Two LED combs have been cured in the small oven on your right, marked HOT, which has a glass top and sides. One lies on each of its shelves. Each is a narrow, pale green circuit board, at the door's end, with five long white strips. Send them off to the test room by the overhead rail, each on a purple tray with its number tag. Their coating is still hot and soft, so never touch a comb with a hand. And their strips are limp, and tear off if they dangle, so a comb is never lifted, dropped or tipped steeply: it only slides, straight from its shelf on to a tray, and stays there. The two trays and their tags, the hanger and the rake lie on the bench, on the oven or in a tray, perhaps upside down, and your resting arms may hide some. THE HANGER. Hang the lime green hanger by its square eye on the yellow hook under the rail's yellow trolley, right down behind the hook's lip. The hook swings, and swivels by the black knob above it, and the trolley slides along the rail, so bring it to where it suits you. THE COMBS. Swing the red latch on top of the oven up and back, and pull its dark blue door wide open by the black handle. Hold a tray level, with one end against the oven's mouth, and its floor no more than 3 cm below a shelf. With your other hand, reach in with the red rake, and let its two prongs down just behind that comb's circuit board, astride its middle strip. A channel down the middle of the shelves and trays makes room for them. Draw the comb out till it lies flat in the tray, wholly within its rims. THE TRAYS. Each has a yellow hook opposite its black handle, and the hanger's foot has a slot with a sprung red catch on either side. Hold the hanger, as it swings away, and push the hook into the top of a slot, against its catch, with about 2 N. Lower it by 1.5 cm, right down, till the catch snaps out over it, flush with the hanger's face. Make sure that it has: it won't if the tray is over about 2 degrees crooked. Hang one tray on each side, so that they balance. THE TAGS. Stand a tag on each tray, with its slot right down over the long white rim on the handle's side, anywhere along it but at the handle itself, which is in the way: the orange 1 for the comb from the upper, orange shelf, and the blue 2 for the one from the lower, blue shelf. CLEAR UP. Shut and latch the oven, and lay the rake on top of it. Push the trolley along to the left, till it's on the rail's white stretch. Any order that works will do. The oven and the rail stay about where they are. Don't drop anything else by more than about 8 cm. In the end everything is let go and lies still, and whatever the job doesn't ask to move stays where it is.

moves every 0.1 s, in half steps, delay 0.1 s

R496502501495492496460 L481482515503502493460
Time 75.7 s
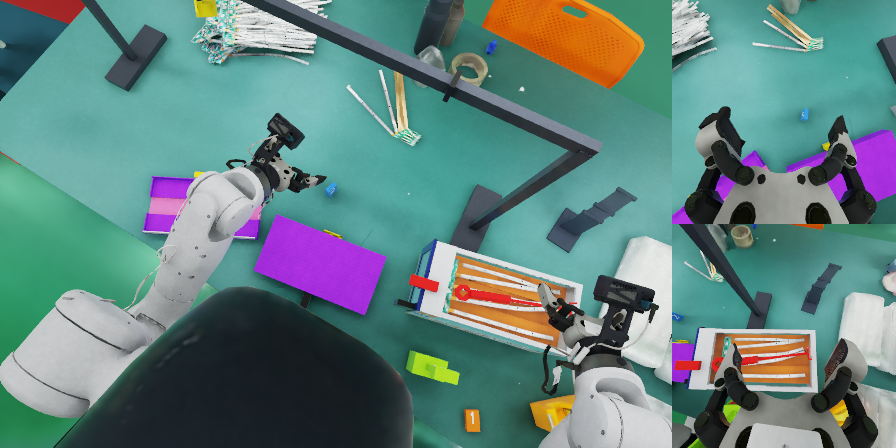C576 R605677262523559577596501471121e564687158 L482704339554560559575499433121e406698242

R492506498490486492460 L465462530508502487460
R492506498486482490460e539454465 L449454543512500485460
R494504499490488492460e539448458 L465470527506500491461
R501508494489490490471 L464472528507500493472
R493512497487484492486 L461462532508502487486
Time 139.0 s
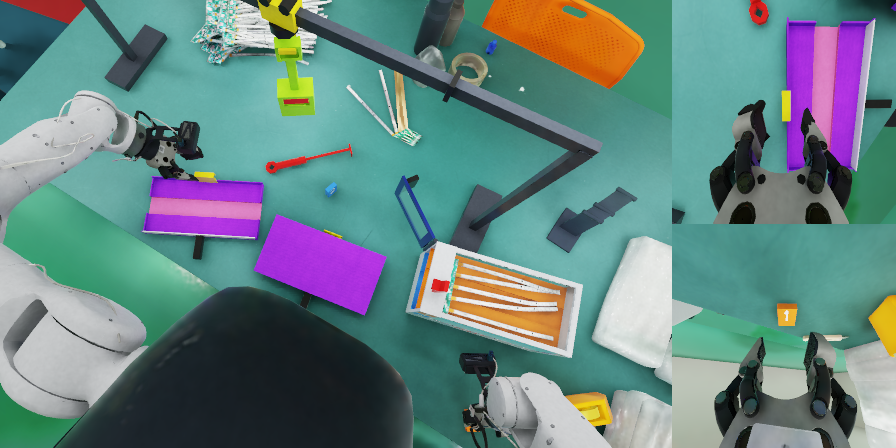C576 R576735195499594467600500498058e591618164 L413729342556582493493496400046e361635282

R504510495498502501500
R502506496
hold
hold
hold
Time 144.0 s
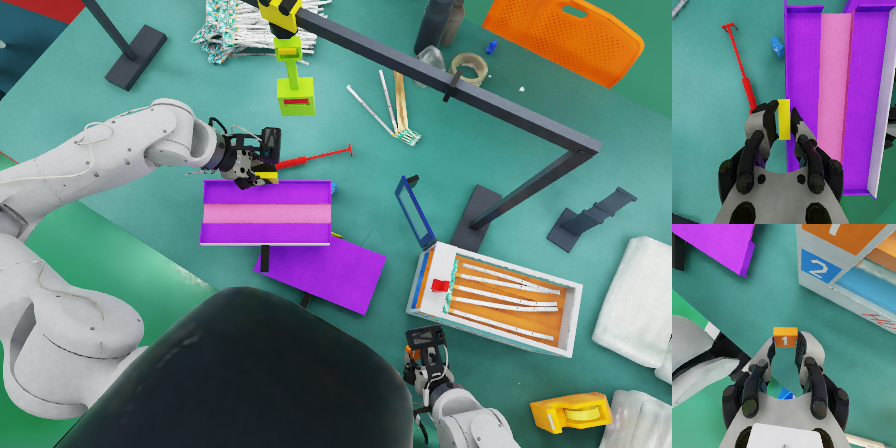C576 R539729235480585550598514517029e583640141 L465710328556583498499499400015e365643286

R472484537517504503490e462572467 L548492485
R471478550522504500490 L560498485502498499490
R461468561528508503490 L580494476501498497490
R475480538517506503490 L550494484
R476478540516504502490 L548500485
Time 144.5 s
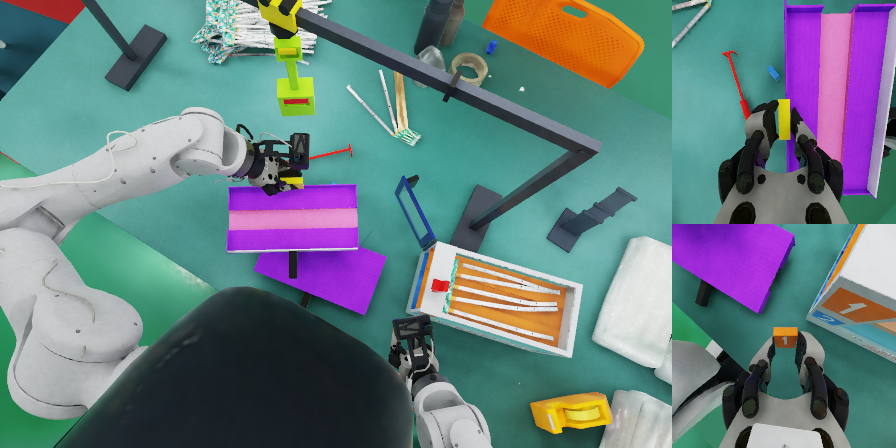C576 R533725245481575563598512515029e573658135 L479709324557582499500499400015e373654289

R474472555522506497490 L558510486500498500490
R466466565526508500490e447584503 L576512477
R463466565526508500490 L571520480501498497490
R466466565526508500490 L566530481
R468466564526508500490 L562536478
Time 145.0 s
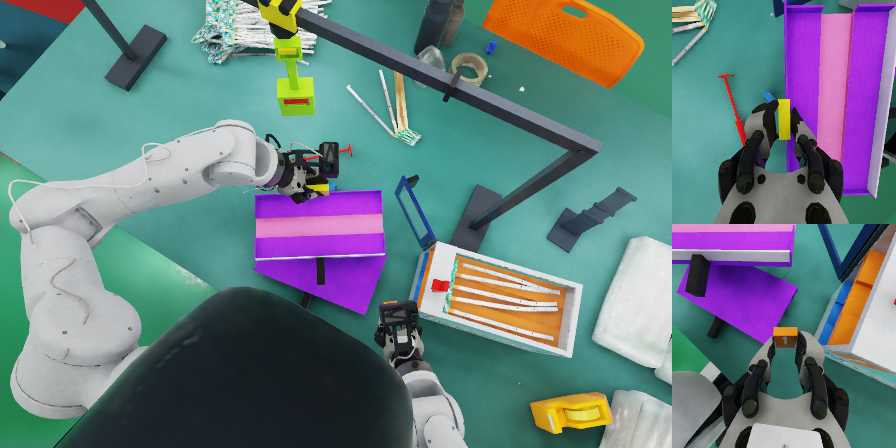C576 R526718260488561578599505512029e564674137 L494714321557582502502501400015e383663292

R480476542517506501490 L541520485
R479478540516506502490 L516506495
R480474549519506500490
R476472551521506499490
R482478543516506499490e458538520
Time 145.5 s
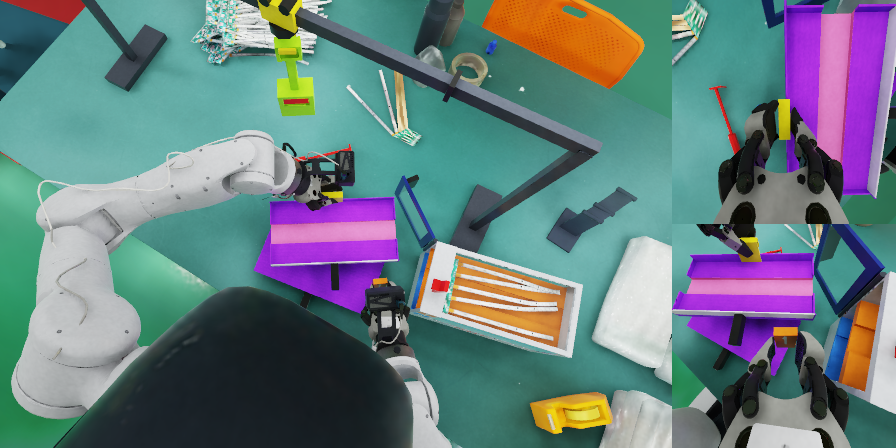C576 R521711271493547588600501507029e556685142 L499717319557582501502500400015e388667292

R486488523508504502490e471524510
R489494519508502502490
R490498521509502499490
R491498523509504499490
R491496520507504500490
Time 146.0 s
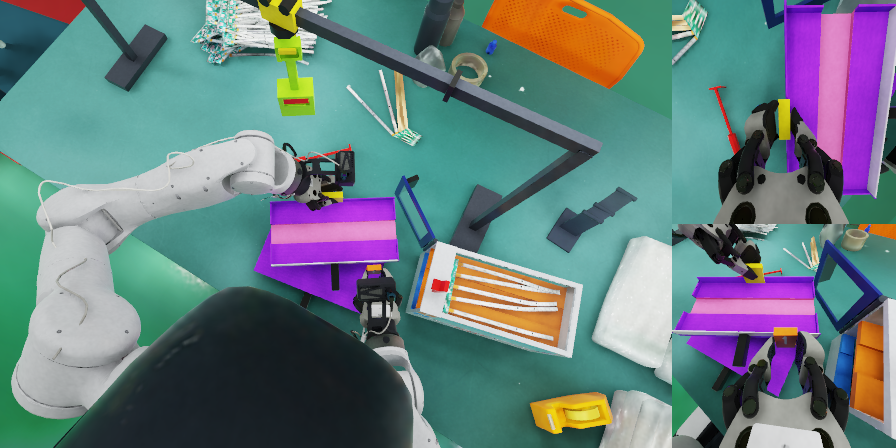C576 R518710277496540592600500504029e550690146 L499717319557582501502500400015e388667292

R493496514506502501490
R496496512506502501490
R496498512504502499490
R496498512504502499490
R496496512504502499490
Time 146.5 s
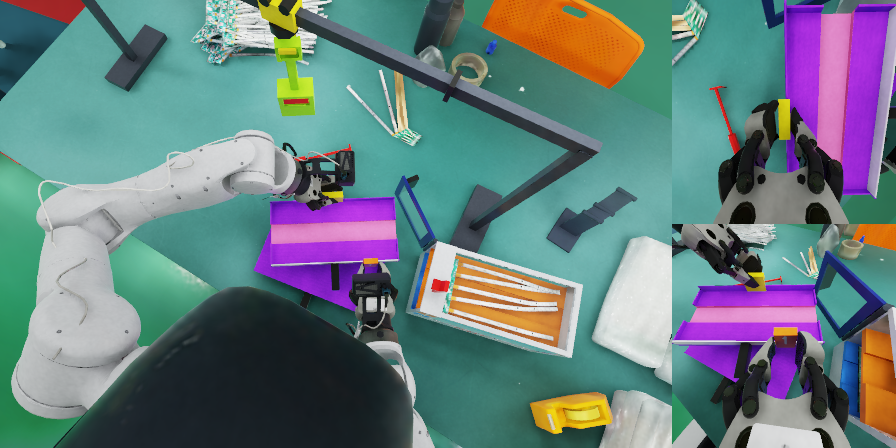C576 R517709281497536593600500503029e548692148 L499717319557582501502500400015e388667292

R498498508
R498498504
hold
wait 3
R501508502503500501490
R499516503
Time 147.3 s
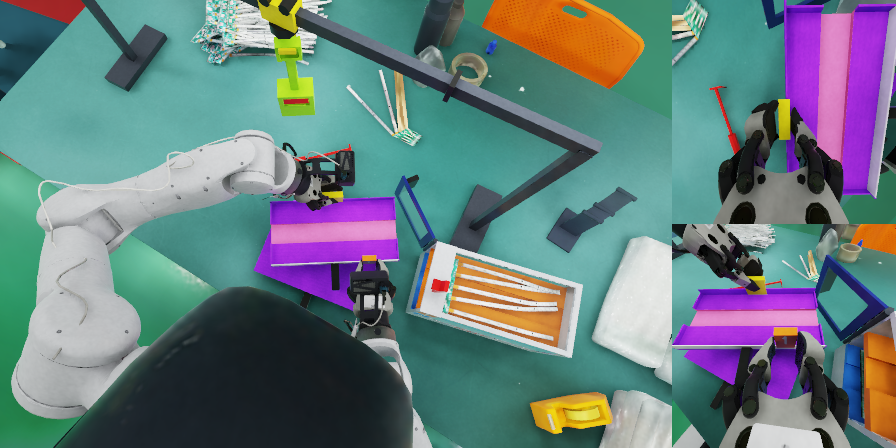C576 R517709282498533594600500502029e546693149 L499717319557582501502500400015e388667292

R498520501
R497514499
R497514499
R497510499
R497510499
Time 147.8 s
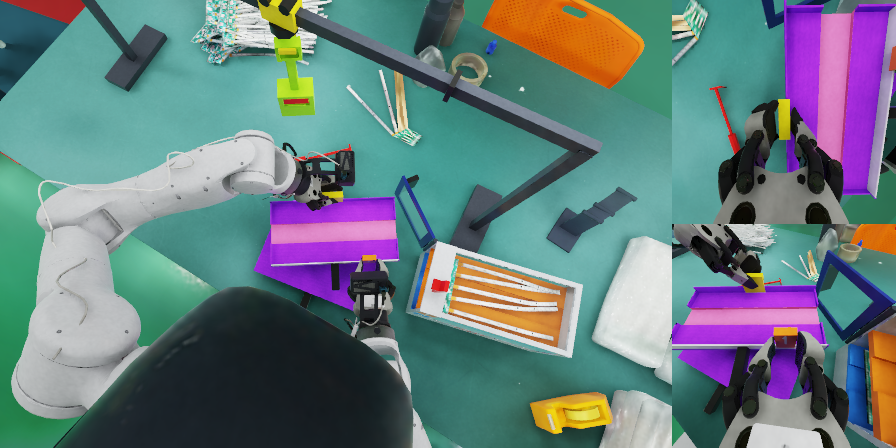C576 R517712282498534594600500502029e546693149 L499717319557582501502500400015e388667292

R497512499
R499512498
R498514497
R499514498
R499512498
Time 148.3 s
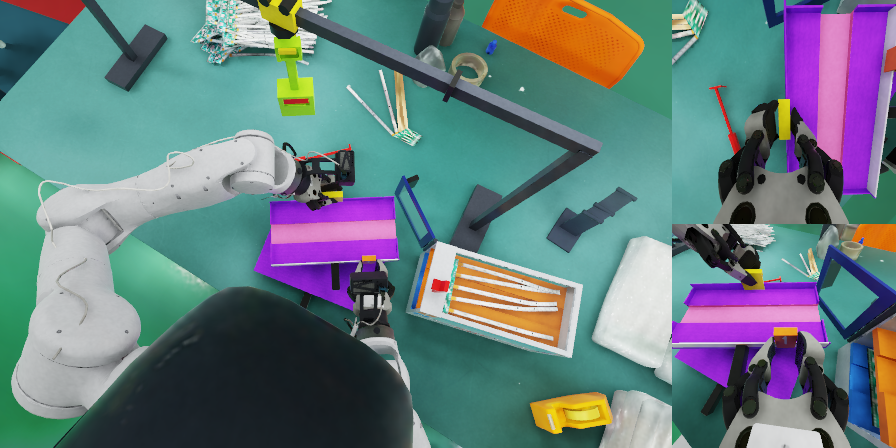C576 R517715282498534594600500502029e546693149 L499717319557582501502500400015e388667292

R499506498
R497502499
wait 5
R499502498500498500522
R500502500500498500522
R503500501499500498519
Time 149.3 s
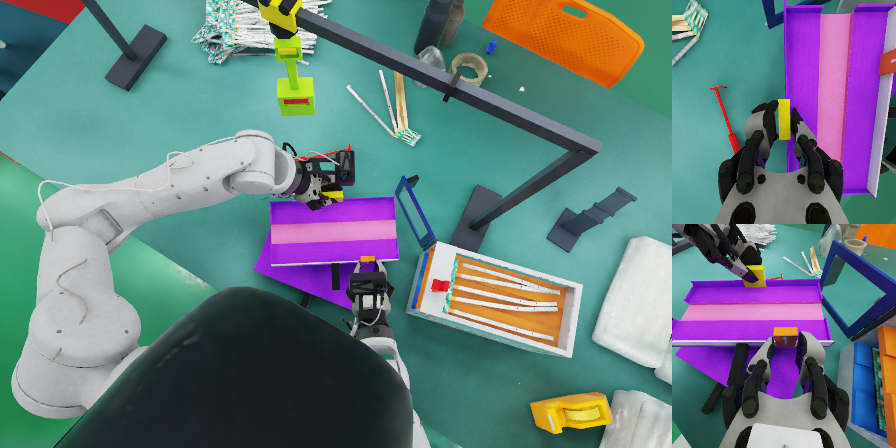C576 R516716282497534594600500504046e546693148 L499717319557582501502500400015e388667292

R503500501
hold
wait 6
R496480476496496501500 L502506489509504499490
R492462455490494499500 L504510476519510500490
R492462455492494498500 L500514471517512501490
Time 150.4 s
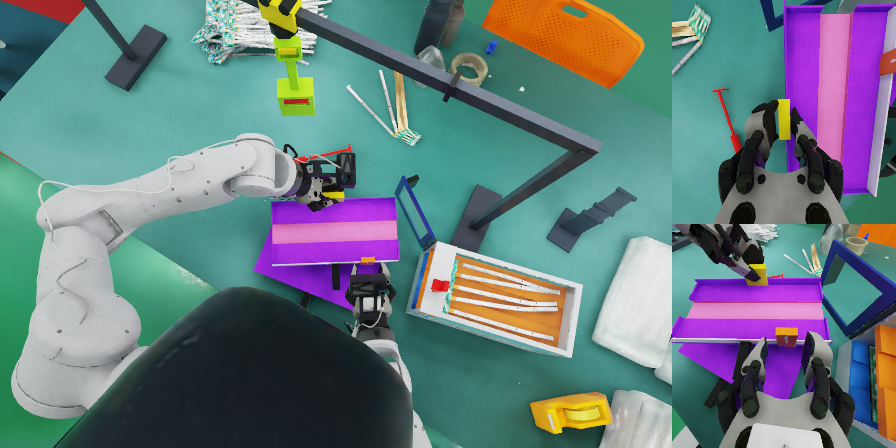C576 R516712278495538593600500505050e548693149 L500717317558581505498507400015e387667291

R485464477482488498500 L497512459514514493490
R478462493472482497500 L496510446517518486490
R476442506473480499500 L496500446499516496490
R476442506474482500500e493536588 L500486460482512505490
R474446505477486508500e484532589 L511470495476504511490
